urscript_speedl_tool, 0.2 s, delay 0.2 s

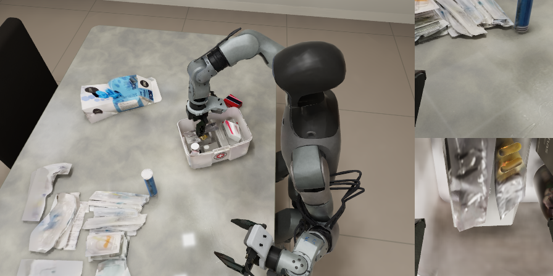R -38 798 599, -7 100 -2, 27 0 -96, 64. L 45 736 222, -84 27 47, 50 2 87, 82. Camera 908, 0 82 57, 100 0 0

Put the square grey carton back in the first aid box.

speedl(in_tool([0.068, -0.032, -0.166, 0.02, -0.09, 0.19]), a=5) # right
rq_move(0) # right
speedl(in_tool([0.000, 0.000, 0.000, 0.00, 0.00, 0.00]), a=5) # left
rq_move(0) # left
